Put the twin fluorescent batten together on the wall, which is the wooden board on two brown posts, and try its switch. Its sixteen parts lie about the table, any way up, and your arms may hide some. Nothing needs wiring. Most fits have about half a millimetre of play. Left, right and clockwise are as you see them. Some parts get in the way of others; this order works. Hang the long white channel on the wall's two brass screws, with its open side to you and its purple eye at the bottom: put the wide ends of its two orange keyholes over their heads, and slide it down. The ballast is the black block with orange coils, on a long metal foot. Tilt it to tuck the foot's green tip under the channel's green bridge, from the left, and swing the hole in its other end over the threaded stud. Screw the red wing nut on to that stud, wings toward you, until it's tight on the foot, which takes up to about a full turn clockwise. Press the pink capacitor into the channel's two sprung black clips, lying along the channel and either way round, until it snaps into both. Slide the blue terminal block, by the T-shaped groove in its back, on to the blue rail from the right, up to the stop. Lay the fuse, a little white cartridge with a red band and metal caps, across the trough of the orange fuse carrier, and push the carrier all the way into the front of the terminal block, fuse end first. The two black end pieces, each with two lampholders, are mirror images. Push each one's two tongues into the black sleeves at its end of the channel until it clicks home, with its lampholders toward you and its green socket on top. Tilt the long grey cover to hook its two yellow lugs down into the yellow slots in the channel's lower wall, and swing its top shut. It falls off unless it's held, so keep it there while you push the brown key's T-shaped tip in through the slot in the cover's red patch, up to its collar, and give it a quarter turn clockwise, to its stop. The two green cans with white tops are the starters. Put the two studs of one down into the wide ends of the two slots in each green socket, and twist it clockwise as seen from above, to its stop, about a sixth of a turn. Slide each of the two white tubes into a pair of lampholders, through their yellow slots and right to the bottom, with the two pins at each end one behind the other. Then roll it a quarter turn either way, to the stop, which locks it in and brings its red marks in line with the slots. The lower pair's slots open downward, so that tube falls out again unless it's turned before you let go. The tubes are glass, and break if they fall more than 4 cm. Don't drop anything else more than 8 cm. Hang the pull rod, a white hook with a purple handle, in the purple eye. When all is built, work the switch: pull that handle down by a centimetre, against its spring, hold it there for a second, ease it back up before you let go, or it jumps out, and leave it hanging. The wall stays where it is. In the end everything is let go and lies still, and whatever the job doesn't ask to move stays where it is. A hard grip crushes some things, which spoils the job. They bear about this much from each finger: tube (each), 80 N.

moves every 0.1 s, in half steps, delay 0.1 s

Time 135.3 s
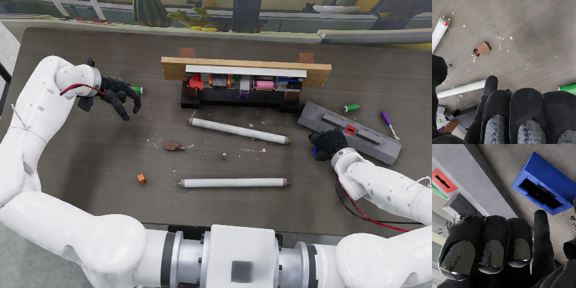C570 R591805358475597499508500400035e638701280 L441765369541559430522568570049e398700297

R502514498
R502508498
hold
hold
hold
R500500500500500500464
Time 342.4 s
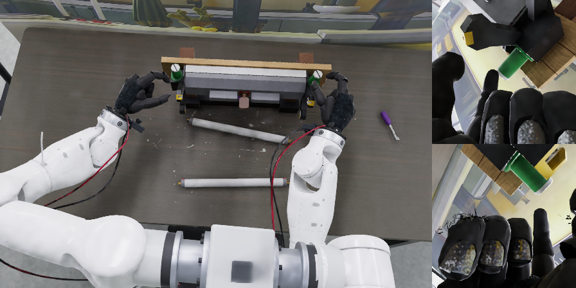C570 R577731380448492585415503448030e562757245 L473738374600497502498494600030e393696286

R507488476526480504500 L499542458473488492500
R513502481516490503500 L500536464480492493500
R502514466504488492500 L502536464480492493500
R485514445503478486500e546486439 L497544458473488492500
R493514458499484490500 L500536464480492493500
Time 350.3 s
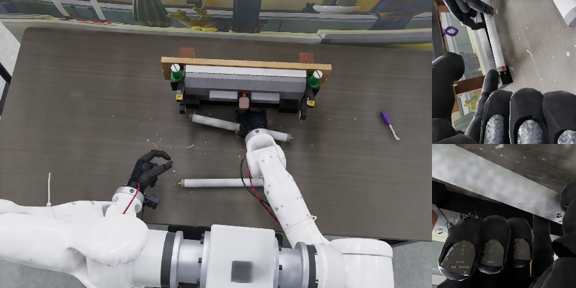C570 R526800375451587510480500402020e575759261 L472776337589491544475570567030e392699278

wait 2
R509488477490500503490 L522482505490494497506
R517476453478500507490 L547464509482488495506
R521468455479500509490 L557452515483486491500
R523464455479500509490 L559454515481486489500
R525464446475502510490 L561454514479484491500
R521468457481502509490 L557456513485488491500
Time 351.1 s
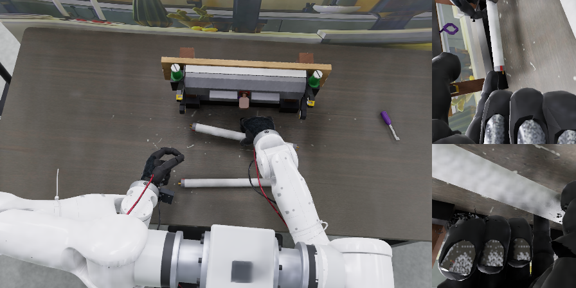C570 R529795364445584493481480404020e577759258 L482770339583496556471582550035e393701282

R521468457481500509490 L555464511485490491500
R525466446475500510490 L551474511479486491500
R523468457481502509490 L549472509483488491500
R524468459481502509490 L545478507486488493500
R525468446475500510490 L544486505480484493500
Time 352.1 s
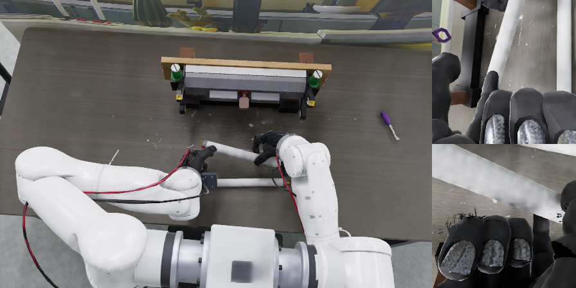C570 R537783343435569469486448416020e581758254 L507763340563512577478597503035e412711310

L541512508475480491500
R498498504 L538520504475480491500
L532534496473480492500e539508524
L526536494477482491500e531502520
L516532497484486495500
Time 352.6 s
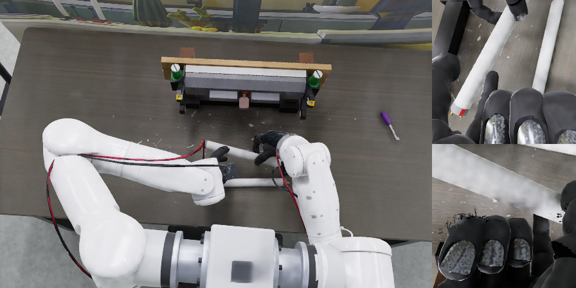C570 R537783344435569469486449415020e583758255 L515770340551526582487596477035e424707323

Re516498507 L510528495486490497500
Re518498507 L510524493488492495500e513494509
L508520496490492497500e515482513
L504514502494494498500
L504514500494496498500
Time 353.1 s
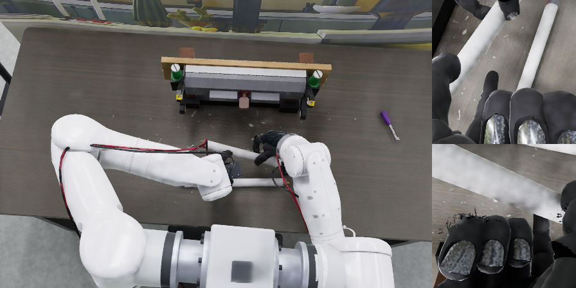C570 R537783344435569469485449416020e584758255 L517775338546533583492594467035e428707325

L504516498494496498500e511488509
L506516496494496498500e513484511
L502510500496496500500
Re514498505 L500506500
Re514498505
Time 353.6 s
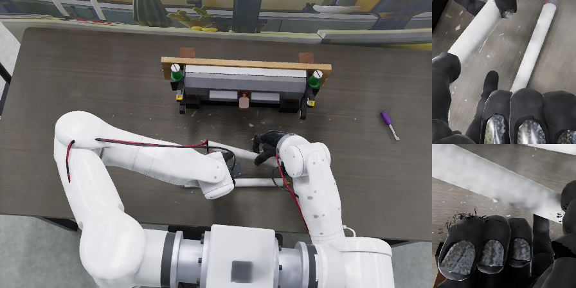C570 R537783344435569469486448416020e585758255 L518778338544536582495592462035e430705326

hold
hold
hold
L515506511
L527510520
L529510522
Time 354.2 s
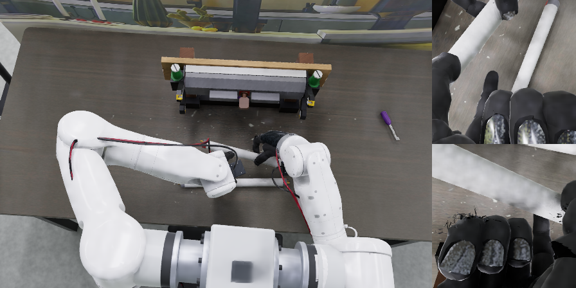C570 R537783344435569469485448416020e586757256 L521779340543536582495592462035e432706327

L517506513e527486514
L515504511498498502500e525480515
L513502515
L513504515
L511504511
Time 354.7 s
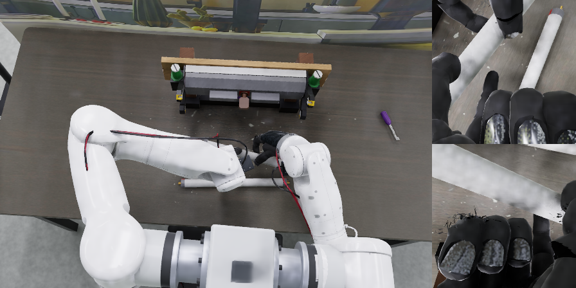C570 R537783344435569469485448416020e586757256 L525780343542537583494592461035e438705330

L511504509
L510504507
L510506507e514494507
L508504506e512492505
L502500506
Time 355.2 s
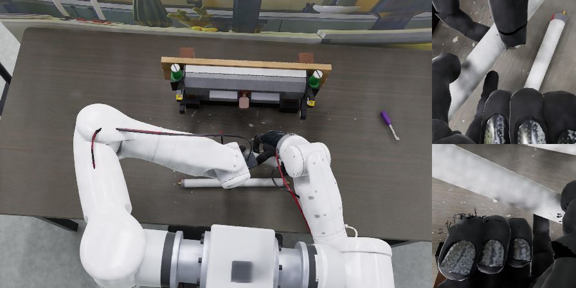C570 R537783344435569469485448416020e586757256 L528782344542538582494592461035e440705331

hold
hold
hold
L500500500500500500464
L500500500500500500464
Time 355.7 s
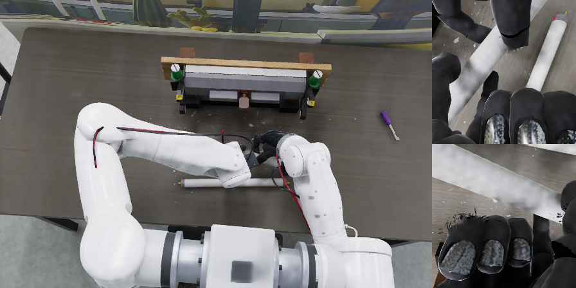C570 R537783344435569469485448416020e586757256 L528782345542538583494592461029e441704331

L500498500502500500482
L500498500500500500482
L500498500500500500482
L500500502
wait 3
R500500500498500500519
R500500500498500500519
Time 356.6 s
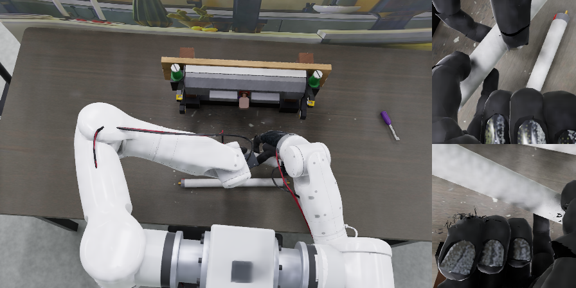C570 R537783344435569469485448416020e586757256 L528782345542538583494592461023e441704331

R500500498500500500514
hold
hold
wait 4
R506478506
R511458509
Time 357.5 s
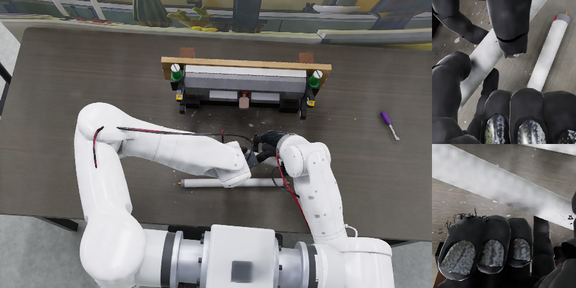C570 R537783344435569468486448416032e587757257 L528781345542537583494592461023e441704331

R515444515
R515444515
R509464512e524492529
R504486508e523494517
hold
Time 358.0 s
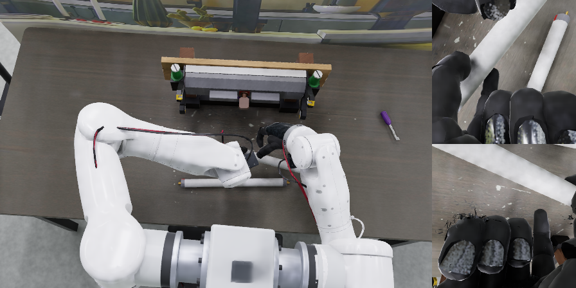C570 R540773346435569469485448416032e589756262 L528781345542537583494592461023e441704331

hold
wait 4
R528502498510500499500
R558506499520498499500
R576510493522500499500
R578508495524502499500
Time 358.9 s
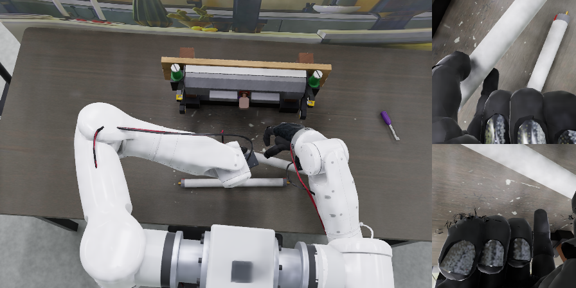C570 R547773347435572475487457411032e594755256 L528781345542537583494592461023e441704331

R578508497524502497500e540476427
R576508499522502497500e534474434
R576506505522502497500
R577502509522504497500
R577504511522506497500
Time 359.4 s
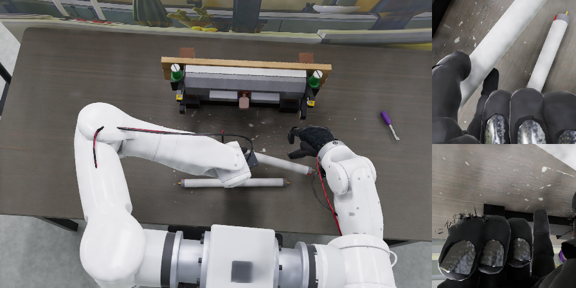C570 R565773348436577492486478403032e601750240 L528781345542537583494592461023e441704331

R573498518522506497500
R571494522520508495500
R565490522520508495500
R545496511512504497500
R529494514508504496500
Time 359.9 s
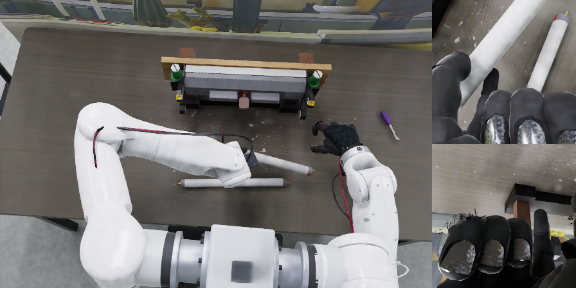C570 R581771354439578510480497402032e603747234 L528781345542537583494592461022e441704331

R521488523506506496500
R520486525506506496500
R515490521506504498500
R513492517506504498500
R511494513
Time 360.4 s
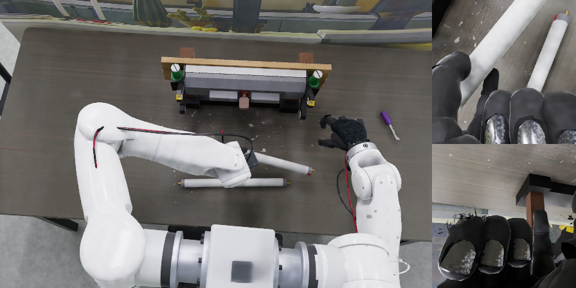C570 R586769358441579517477504403032e603748236 L528781345542537583494592461022e441704331

R507494512502504498500
R509494512502504498500
R507494510504502498500
R509494510
R504498506
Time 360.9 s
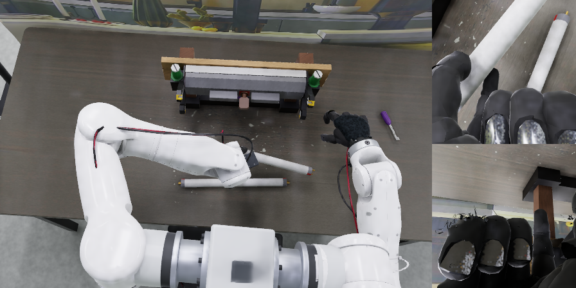C570 R588767361443580521474507404032e603748238 L528781345542537583494592461022e441704331

hold
hold
hold
Le491526490
Le483552479
Le480566471
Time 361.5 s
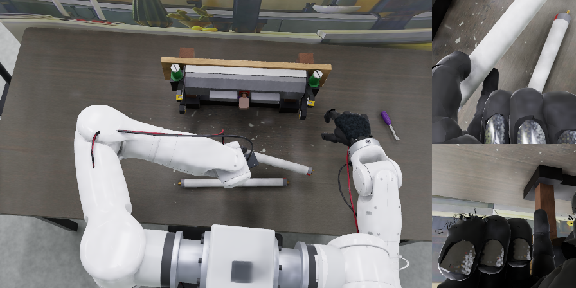C570 R588767362443580521474507404032e603749238 L528781345542537583494592462022e440707330

Le482570465
Le484574459
L494500502e486568459
L492500504
L492500506
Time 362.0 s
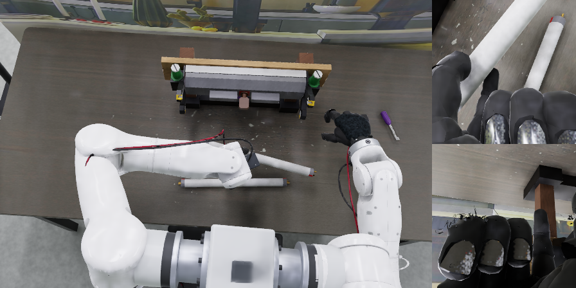C570 R588767362443580521474507404032e603749238 L529782344543538582495592460022e437719324

L492498506
L494500504
hold
hold
hold
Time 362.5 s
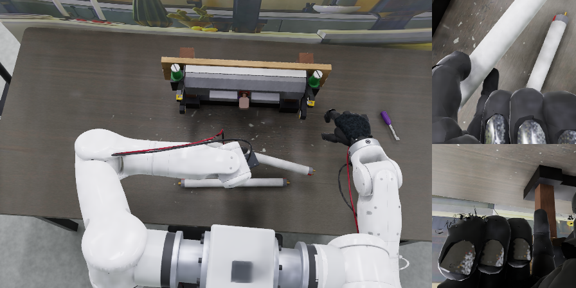C570 R588767362443580521474507404032e603749238 L528781345542538583494592461022e437722322

hold
L486494527504494496490
L471488552508490494490
L471488552508488494490e472466508
L475488552508488492490e477460511
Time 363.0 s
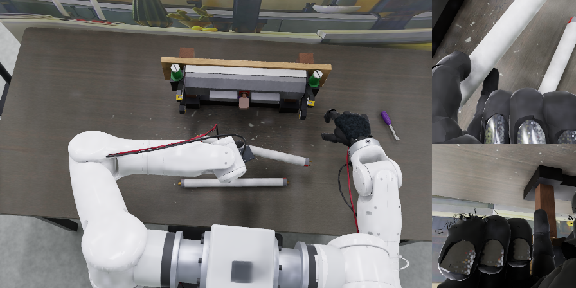C570 R588767362443580521474507404032e603749238 L525780351539534585499593463022e433721321

L473484558510490493490
L469488554508490496490
L486492529504494496490
L489492525504494496490e492478506
L489492525504494496490e492474508
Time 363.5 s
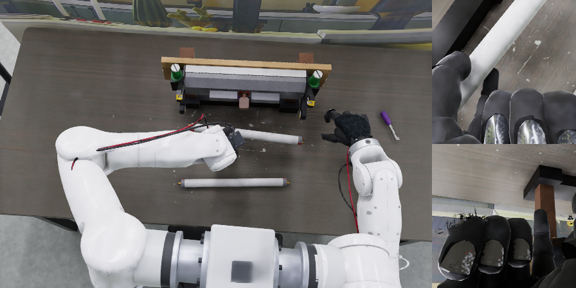C570 R588767362443580521474507404032e603749238 L519778361534528590507595468022e428716321

L484492529506494498490
L487494523
L491496517502496498490
L493494516
L495494514502496498490
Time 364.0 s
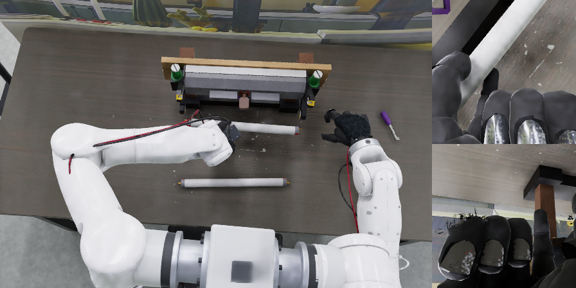C570 R588767362443580521474507404032e603749238 L517777366531525592510595471022e427713322

L495496514e496484504
L495496516502498496490e496482504
L495496512
L496498506
hold
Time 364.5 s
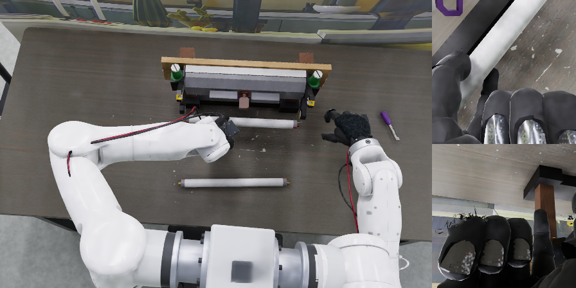C570 R588767362443580521474507404032e603749238 L515776369530523593512595472022e426710322

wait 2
L502492504
L502486506498500500490
L502482508496500502490
L503480510496500500490
L502486506
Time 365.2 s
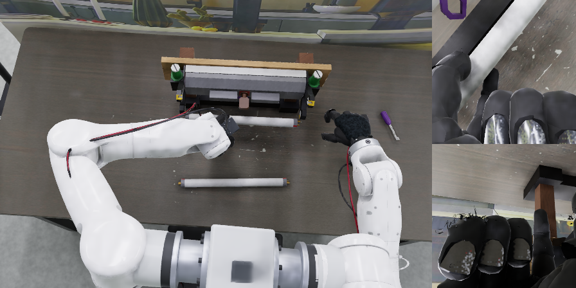C570 R588767362443580521474507404032e603749238 L516773370530526592511595470022e426709323

L500494504e502490506
Le502490506
hold
hold
hold
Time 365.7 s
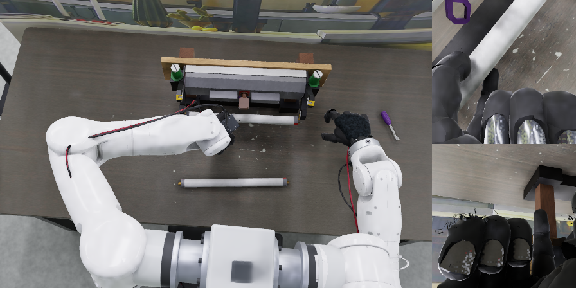C570 R588767362443580521474507404032e603749238 L516773371530526592512595470022e426707324

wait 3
L500496500
L500492502
L500490504
L500490504
L500490504
L500490504e502482506
L500488506e502480506
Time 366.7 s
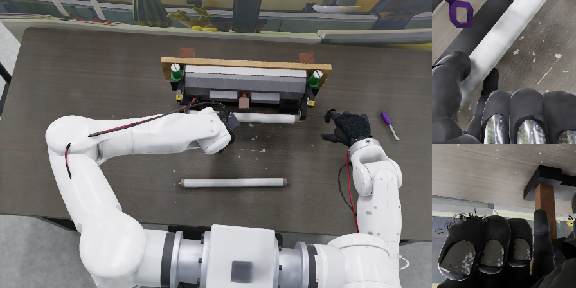C570 R588767362443580521474507404032e603749238 L516771371530526592512594469022e426706324

L498486508
L498486508
L499486510
L499484512
L499482514
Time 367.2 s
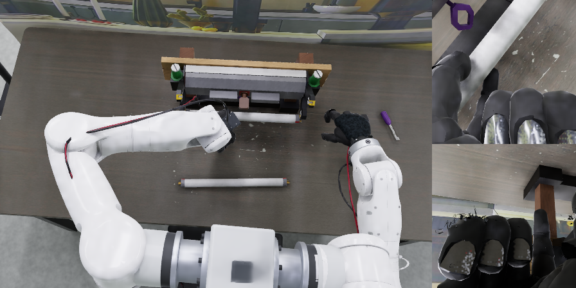C570 R588767362443580521474507404033e603749238 L516770371530527591511594468022e427704325

L499480514
L498488508
L498488506
L498488508
L499486510
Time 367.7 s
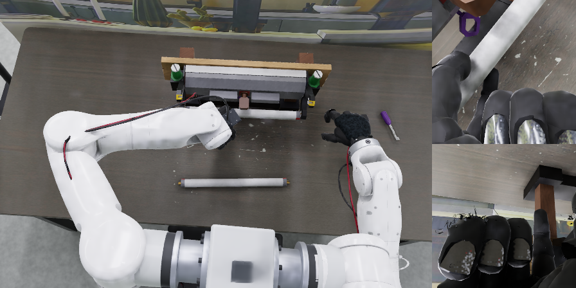C570 R588767362443580521474507404033e603749238 L516767372530526592511594469022e427703325

L499486510500500500490
L499486510
L499488510
L499490510
L499490510
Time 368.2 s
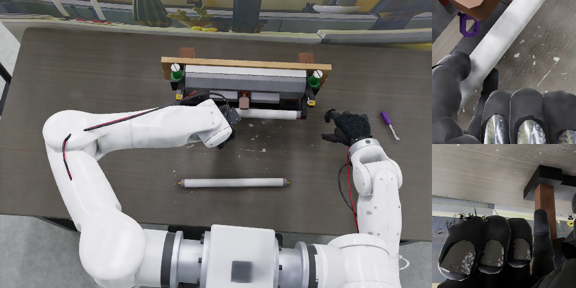C570 R588767362443580521474507404033e603749238 L516766372531528591511594468022e427702325

L499490510
L500500500500500500490
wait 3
L500496504
L500494508504500500490
L500496506510500499490
L500496506518500499490
L500496504514500499490
L500494502
L498494502496500498490
L498494502488500499490
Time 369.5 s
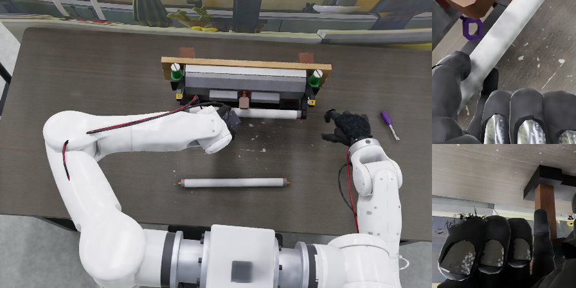C570 R588767362443580521474507404033e603749238 L516766372531522593511596474022e426702325

L500496504484500501490e504488506
L500496506484500501490
L500496506492500500490
L500498508
L500498506508498500490
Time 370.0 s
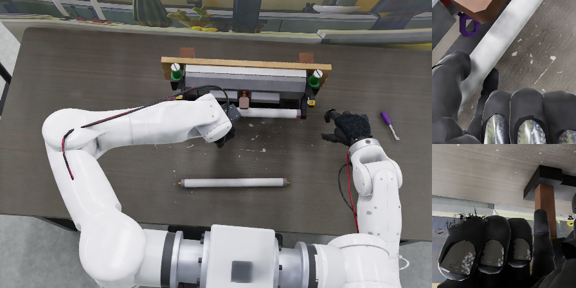C570 R588767362443580521474507404033e603749238 L516766373531532590511592463022e427701326

L500500504514500499490
L500500502512500499490
L498498500
hold
hold
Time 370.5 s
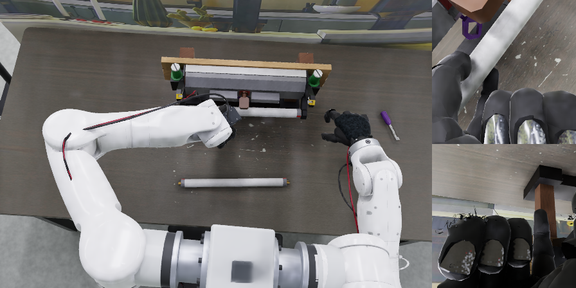C570 R588767362443580521474507404033e603749238 L516766373531527591511594469022e427701326

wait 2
L500500502512500499490
L500500504524500499490
L500500502528500498490
L498500502530500498490
L498500504530500498490
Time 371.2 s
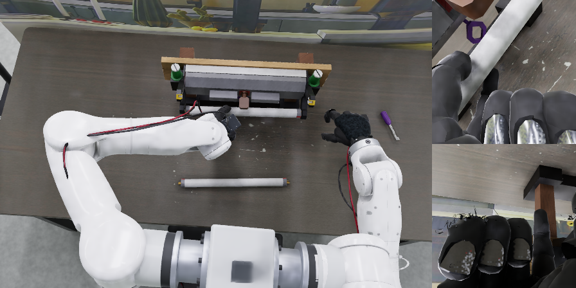C570 R588767362443580521474507404033e603749238 L516766373531512594512598484022e426703325

L498500504530500500490
L500500506532500500490
L500498506536500498490
L498498506536500498490
L498500506536500498490e510538491
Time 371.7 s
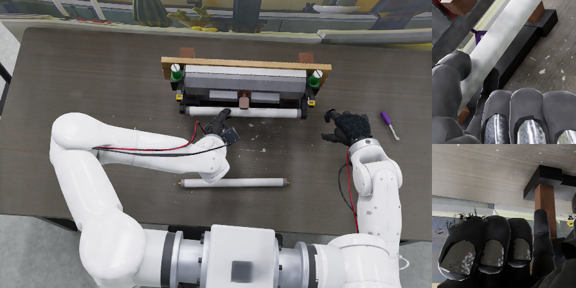C570 R588767362443580521474507404033e603749238 L516766372531485594513598512022e428706325

L498500506534498498490e507546488
L496500508530496498490
L496500508530498498490
L496498508530498500490e507542486
L498498508530498500490e498558470
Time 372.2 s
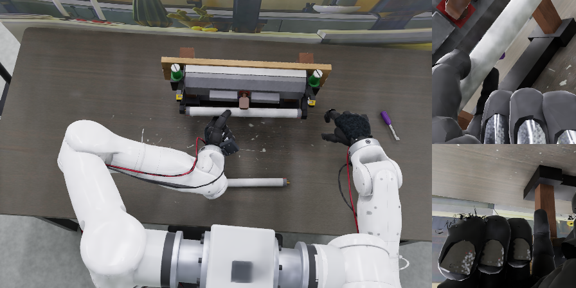C570 R588767362443580521474507404033e603749238 L516766373531459586514591539021e431714324

L496498508530498498490
L500500500500500500490
L500500500500500500490
L500496502506500500490
hold
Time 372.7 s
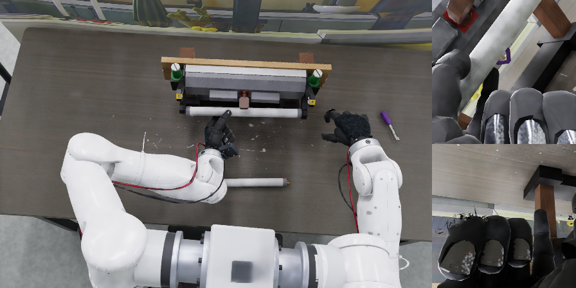C570 R588767362443580521474507404033e603749238 L516766373532448579514585550021e430721320

hold
hold
L498500502488498501490
L498500502476498499490
L498496502472498500490e475504481
L498496502472498500490e475510477
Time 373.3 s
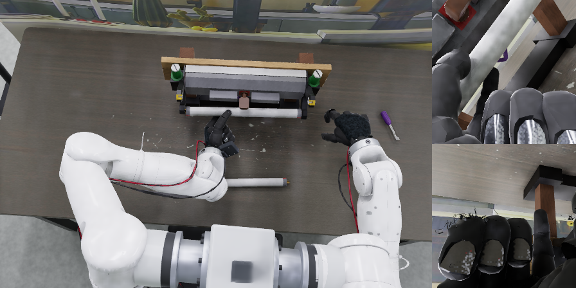C570 R588767362443580521474507404033e603749238 L516766373532458585513591539021e429720319

L496496502472496498490
L498496502472498500490
L498496502472500502490
L500494502472500502490
L500494502472498500490
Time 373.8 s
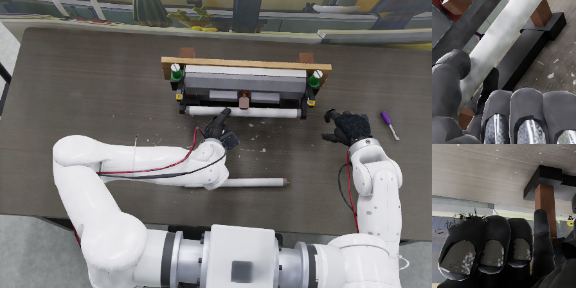C570 R588767362443580521474507404033e603749238 L516766373531482593513598515021e425719318

L500494502472498500490
L500494502474500502490
L500492502478500501490
L500494504488500501490
L500494504
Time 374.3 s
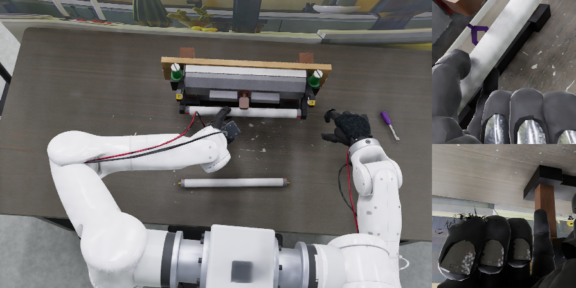C570 R588767362443580521474507404033e603749238 L516766373531501595512599495021e425716319

L500496502
L500496502
L500496502
L500496502
L500496502
L500496502
L500498502514500499490
L500500502528500498490
L502500500536500498490
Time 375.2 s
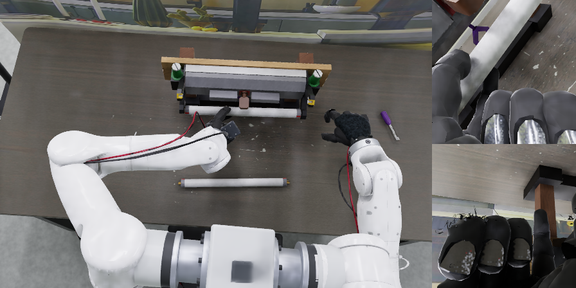C570 R588767362443580521474507404033e603749238 L516766373531493595512599503021e425717318

L502500498536500498490
L502500500534500498490
L502502500534502498490
L502502500532502498490
L500502500530500498490
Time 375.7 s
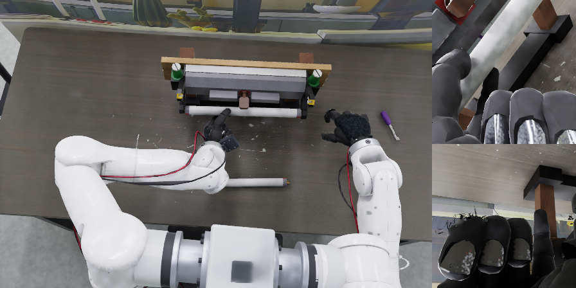C570 R588767362443580521474507404033e603749238 L516765373530467590513594530021e426721317

L500502500518500499490e501534476
Le494534472
L500498500
L500498500
hold
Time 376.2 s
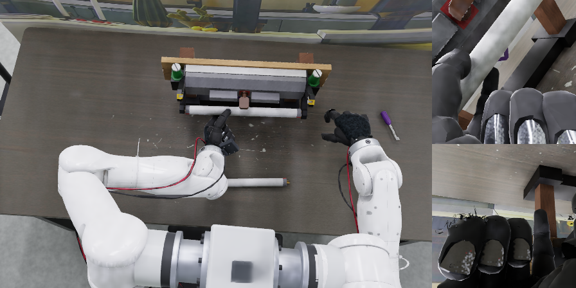C570 R588767362443580521474507404033e603749238 L516765373530458586513591540021e426726313

Le497512488
Le497512488
hold
hold
hold
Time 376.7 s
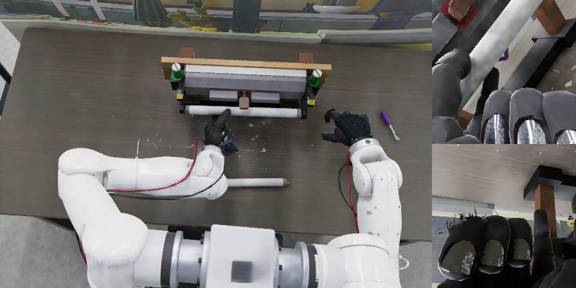C570 R588767362443580521474507404033e603749238 L516765373530458586514591540021e426727312

L500498502490500501490
L500496502480500501490
L500494502476500503490
L500496502474500504490
L500494504474500502490
L498494504476500501490
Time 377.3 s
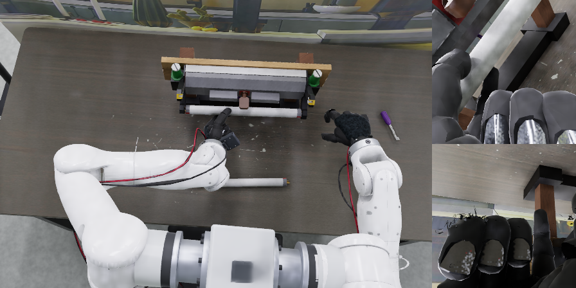C570 R588767362443580521474507404033e603749238 L516765373531476592511597521021e425724314

L498494504480500501490
L498494504482500501490
L498494504484500501490
L498494504486498501490
L500500500500500500490
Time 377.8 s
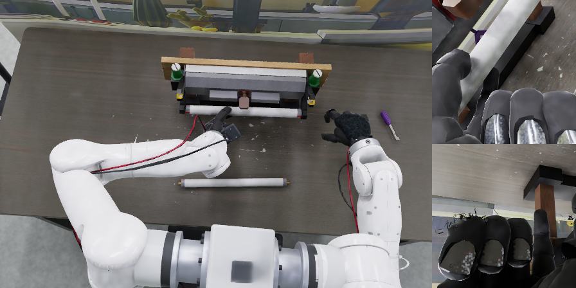C570 R588767362443580521474507404033e603749238 L516765373532495595510599502020e424722316

L500500500500500500490
hold
hold
hold
hold
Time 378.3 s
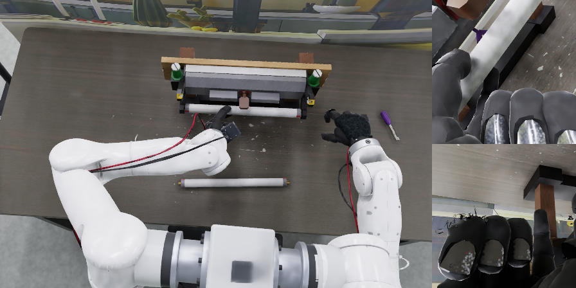C570 R588767362443580521474507404033e603749238 L516765373531495595510599502020e424722316

L502502498512500499490
L502502498524500497490
L502504498528502496490
L502504498528502498490
L502504498528500498490
L502506498528500496490
